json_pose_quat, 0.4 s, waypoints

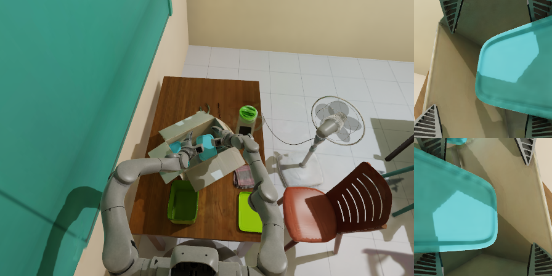R 807 -32 140, 54 44 -72, 71 22 67, 119. L 771 89 134, 79 -14 -60, -60 -35 -72, 119. Camera -80 -32 1420, 57 3 -82, 7 -100 1
{"right": {"position": [0.807, -0.032, 0.140], "rotation": [0.113, 0.512, 0.773, 0.357], "gripper": 0.119}, "left": {"position": [0.771, 0.089, 0.134], "rotation": [0.202, -0.717, 0.535, -0.400], "gripper": 0.119}}

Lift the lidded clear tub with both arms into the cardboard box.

{"right": {"position": [0.805, -0.025, 0.142], "rotation": [0.109, 0.508, 0.774, 0.361], "gripper": 0.120}, "left": {"position": [0.771, 0.083, 0.136], "rotation": [0.199, -0.714, 0.535, -0.405], "gripper": 0.120}}
